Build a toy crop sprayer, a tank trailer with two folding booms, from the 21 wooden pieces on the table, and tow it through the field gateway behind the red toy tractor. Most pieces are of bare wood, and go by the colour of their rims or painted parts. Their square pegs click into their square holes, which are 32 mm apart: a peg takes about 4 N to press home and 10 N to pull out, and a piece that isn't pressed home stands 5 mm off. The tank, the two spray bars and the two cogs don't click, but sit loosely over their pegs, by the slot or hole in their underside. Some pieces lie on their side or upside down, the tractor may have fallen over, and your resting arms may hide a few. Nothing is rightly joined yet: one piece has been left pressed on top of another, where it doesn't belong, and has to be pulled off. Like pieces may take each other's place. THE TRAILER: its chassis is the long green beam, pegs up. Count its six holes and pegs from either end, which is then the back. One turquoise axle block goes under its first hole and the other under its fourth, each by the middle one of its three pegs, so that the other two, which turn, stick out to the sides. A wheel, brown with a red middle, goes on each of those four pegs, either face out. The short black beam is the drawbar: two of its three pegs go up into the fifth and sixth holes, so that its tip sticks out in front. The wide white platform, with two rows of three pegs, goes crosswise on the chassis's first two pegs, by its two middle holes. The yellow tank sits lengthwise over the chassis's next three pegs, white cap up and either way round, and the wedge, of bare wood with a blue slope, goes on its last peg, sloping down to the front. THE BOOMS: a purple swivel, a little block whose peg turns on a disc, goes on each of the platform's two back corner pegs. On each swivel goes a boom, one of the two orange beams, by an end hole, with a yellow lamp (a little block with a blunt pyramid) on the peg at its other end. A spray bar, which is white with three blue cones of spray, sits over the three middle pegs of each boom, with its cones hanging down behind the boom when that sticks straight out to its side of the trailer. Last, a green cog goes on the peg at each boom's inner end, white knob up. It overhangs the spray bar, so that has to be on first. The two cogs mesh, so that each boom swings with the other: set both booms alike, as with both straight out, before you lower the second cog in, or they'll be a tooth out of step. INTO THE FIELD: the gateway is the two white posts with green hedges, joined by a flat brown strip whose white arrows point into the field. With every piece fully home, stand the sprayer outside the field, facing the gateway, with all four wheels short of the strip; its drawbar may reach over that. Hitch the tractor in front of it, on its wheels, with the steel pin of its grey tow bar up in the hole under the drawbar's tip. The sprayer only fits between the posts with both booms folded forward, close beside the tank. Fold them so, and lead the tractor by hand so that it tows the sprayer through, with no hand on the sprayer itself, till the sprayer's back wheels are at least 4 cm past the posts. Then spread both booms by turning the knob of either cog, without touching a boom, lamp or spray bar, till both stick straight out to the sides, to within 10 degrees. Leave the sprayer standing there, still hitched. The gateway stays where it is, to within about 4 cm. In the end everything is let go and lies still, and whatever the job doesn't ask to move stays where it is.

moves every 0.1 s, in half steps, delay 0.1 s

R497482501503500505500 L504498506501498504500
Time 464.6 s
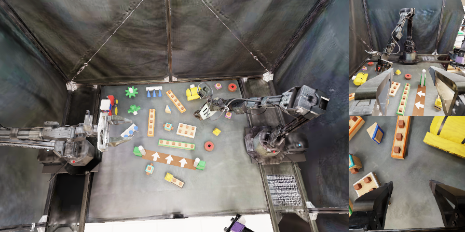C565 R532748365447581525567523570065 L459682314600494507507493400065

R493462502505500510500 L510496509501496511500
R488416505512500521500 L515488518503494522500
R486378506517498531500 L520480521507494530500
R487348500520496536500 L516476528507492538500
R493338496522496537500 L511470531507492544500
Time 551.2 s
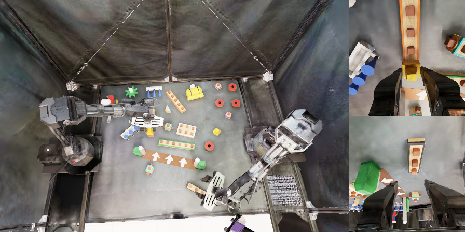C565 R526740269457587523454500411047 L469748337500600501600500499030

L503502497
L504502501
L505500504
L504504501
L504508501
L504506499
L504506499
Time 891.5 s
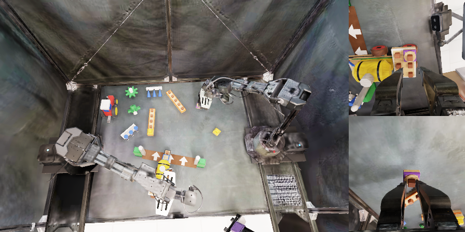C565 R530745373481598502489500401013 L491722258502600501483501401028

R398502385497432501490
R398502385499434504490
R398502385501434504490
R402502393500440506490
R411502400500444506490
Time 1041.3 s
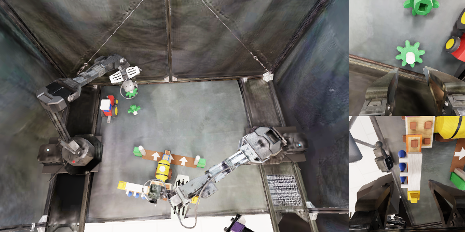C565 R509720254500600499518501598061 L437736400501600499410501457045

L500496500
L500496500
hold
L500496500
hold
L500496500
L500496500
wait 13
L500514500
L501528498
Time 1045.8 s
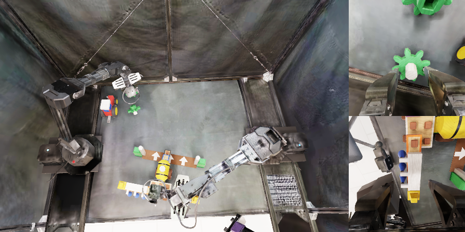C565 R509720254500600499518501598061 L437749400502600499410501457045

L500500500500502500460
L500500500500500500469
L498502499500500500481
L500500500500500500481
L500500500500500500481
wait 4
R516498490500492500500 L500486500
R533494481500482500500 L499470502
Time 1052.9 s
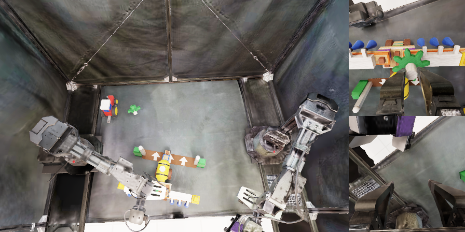C565 R575716252500600499414500551062 L474720263500600498401501516019

L502500501
hold
L504502501
L502504501
L502506501
L502506501
L501506503
L502506501
L502504501
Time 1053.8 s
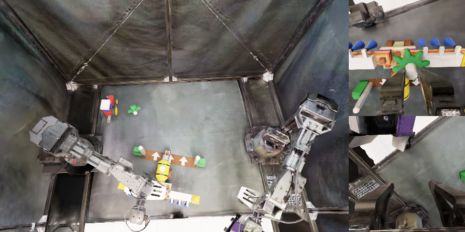C565 R575716252500600499414500551062 L475720263501600498401501516019

hold
hold
L499504502
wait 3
L500504500
L500506500
L501506498
L500510500
L500512500
L500510500
L501506498
L502504501
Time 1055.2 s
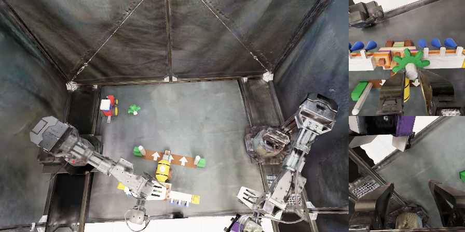C565 R575716252500600499414500551062 L475722263501600498401501516019

hold
hold
hold
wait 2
L500500500500500500518
L500500500500500500518
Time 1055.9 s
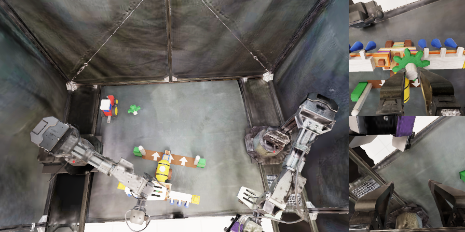C565 R575716252500600499414500551062 L475722263500600498401501516020

L500500500500500500514
hold
hold
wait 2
L499486502
L501470503
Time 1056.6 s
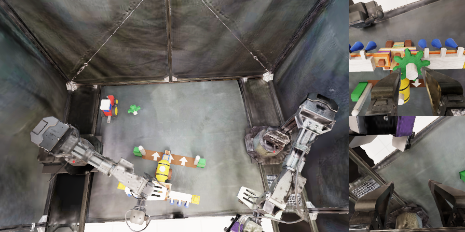C565 R575716252500600499414500551062 L475722263500600498401501516035

L505448510499498497500
L511432518500496494500
L522452568506488489500
L532474609511480487500
L528498640515476486500
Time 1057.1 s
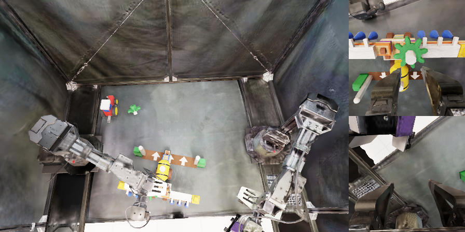C565 R575716252500600499414500551062 L476716269502600501401501512035

L520512652519476487500
L508516650519478487500
L498516649520480490500
L488514647520480490500
L480516647522482490500
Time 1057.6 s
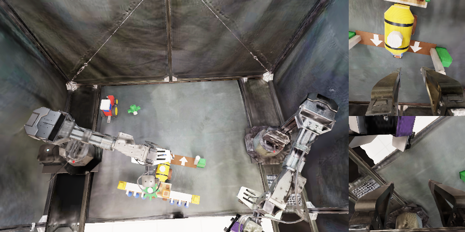C565 R575716252500600499414500551062 L479720301507598516400508495035

L467516647521482492500
L459516645521482494500
L448518641520484496500
L440518638522486497500
L428518632521488499500
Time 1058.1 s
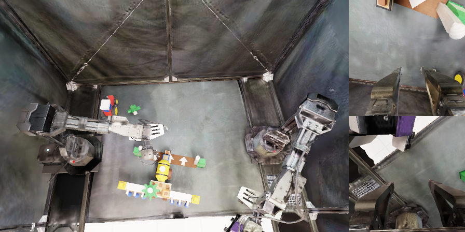C565 R575716252500600499414500551062 L471725332508594532403514483035

L421518628521488500500
L411520618520488502500
L403524611520490504500
L402526596518492504500
L404526582515492505500
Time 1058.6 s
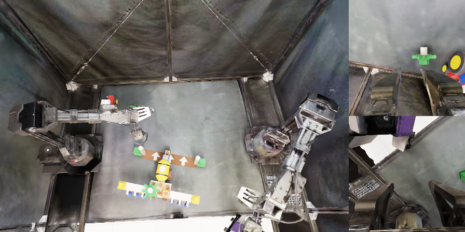C565 R575716252500600499414500551062 L453730358503588547404516476035

L436534549511496504500
L465542522505500504500
L488528505
L491518501
L493510502
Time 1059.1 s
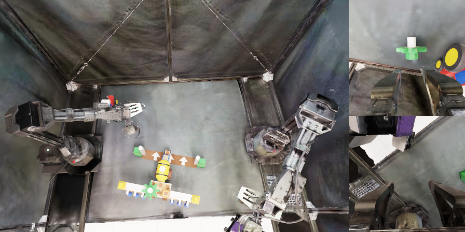C565 R575716252500600499414500551062 L443735366501586552404516475035

L493510502
L493508502
L491508501
L496506501
L498504499
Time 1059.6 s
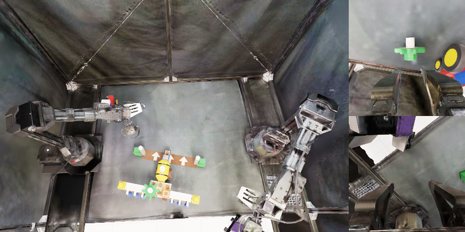C565 R575716252500600499414500551062 L442736366500586552404515475035

hold
hold
hold
L500510506500500500520
L499524515501500498520
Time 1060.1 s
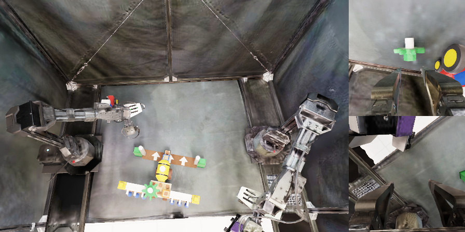C565 R575716252500600499414500551062 L442737366500586552404515475039

L499542529501498498512
L498556537
L497552535
L500540525
L499520515
